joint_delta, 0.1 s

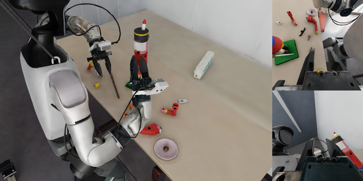R joints -5 -27 -4 -17 90 17 56, 237 -104 253, 26 62 74, 91 10 -40, 32. L joints -58 79 -45 -37 -65 40 -45, 185 46 123, -10 -75 -65, -99 2 12, 31. Camera -66 -547 624, 40 61 -69, 83 -56 0

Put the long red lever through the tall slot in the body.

R494504503500507503499501 L522397476471514524626501
